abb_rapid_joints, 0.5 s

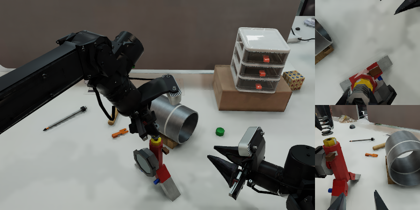R joints 6 97 26 65 -49 -6, 354 -136 130, 57 81 -8, 82 -58 0, 31. L joints -31 117 119 -69 20 43, 375 10 193, 12 -50 -86, -98 -22 0, 19. Camera -43 1 606, 77 0 -63, 0 -100 0
T_ROB_R: MoveAbsJ [6.2,96.7,26.0,64.8,-48.9,-6.1], vmax, fine, tool0;
T_ROB_R: g_MoveTo 31.3;
T_ROB_L: MoveAbsJ [-30.8,116.7,119.5,-68.9,20.4,42.7], vmax, fine, tool0;
T_ROB_L: g_MoveTo 19.1;

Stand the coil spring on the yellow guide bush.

T_ROB_R: g_MoveTo 33.0;
T_ROB_L: MoveAbsJ [-31.4,116.3,117.7,-67.2,20.3,42.2], vmax, fine, tool0;
T_ROB_L: g_MoveTo 0.0;
